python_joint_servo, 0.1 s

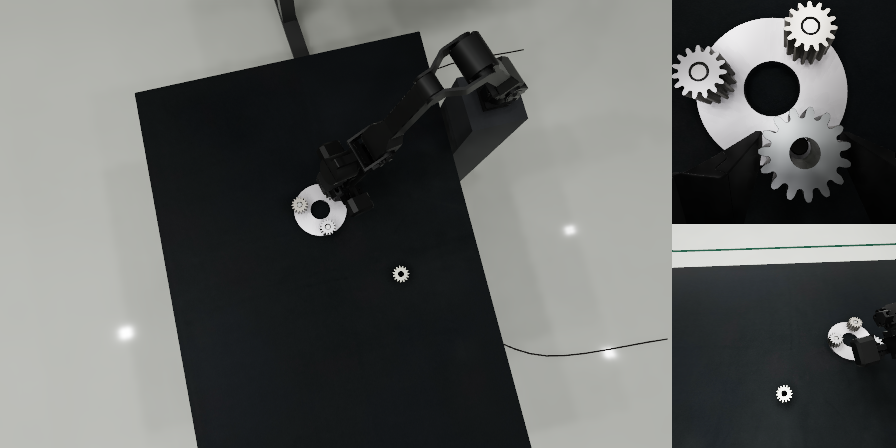R joints 16 125 61 1 1 2, 424 118 56, 44 11 -89, 24 -97 0, 46. Camera 485 378 1185, -4 -15 -99, -97 23 0
arm.servo_j([0.278, 2.185, 1.065, 0.017, 0.014, 0.027])
arm.gripper.move(0.046)

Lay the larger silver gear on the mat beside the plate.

arm.servo_j([0.277, 2.136, 1.068, -0.022, 0.014, 0.029])
arm.gripper.move(0.000)
